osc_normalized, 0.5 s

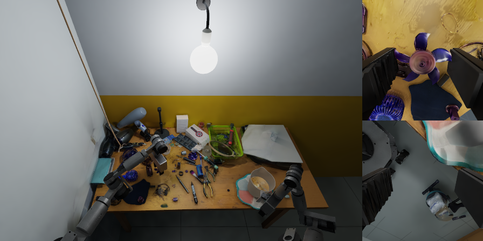R 281 -448 115, 0 1 -100, 66 -75 0, 72. L 516 140 81, 0 0 -100, -82 -57 0, 56. Camera -89 16 1133, 70 -1 -71, 1 -100 2

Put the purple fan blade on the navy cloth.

[0.000, 0.000, 0.000, 0.000, 0.000, 0.000, -1.00, -0.118, 0.029, -0.041, 0.016, 0.041, -0.065, -0.26]
